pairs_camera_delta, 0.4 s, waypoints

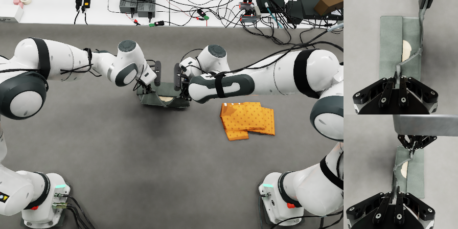R 53 -94 1031, -30 37 88, -1 -92 39, 11. L -119 -130 1108, 15 39 91, 0 92 -39, 12. Camera 1023, 3 -39 -92

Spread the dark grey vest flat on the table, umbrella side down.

R: position x=+2 y=+1 z=-1 rotation rx=+0.1 ry=+0.1 rz=+0.0 grip=-11 | L: position x=-1 y=+0 z=+0 rotation rx=-0.1 ry=-0.1 rz=-0.1 grip=-12
